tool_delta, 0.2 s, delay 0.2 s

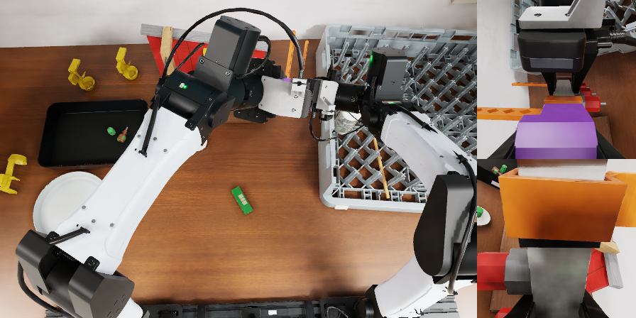R 119 595 395, -89 28 36, 12 -61 78, 24. L 75 508 339, 61 64 46, -9 64 -77, 41. Camera 792, 0 93 36, 100 0 0

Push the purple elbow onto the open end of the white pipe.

R505498499500503499488 L493505523498502499488
